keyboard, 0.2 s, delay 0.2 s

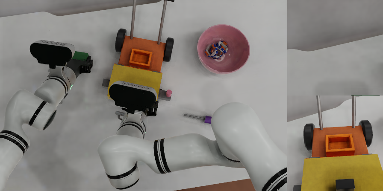R -3 885 221, 11 81 57, 98 0 -20, 45. L -183 930 353, 11 76 64, 99 -1 -16, 42. Camera 975, 0 97 25, 100 0 0

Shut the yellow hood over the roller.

R> d8 r7 s6 q2 x1 L> d11 r28 s1 i1 x42
